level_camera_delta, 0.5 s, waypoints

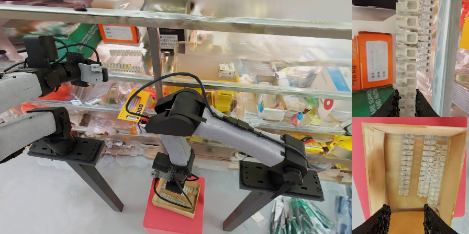R -7 834 288, -14 99 1, 28 3 96, 34. L -271 422 559, 39 43 81, -5 89 -45, 16. Camera 1243, 0 78 62, 100 0 0

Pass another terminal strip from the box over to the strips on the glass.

R502519501503500500501 L500499500501501500484
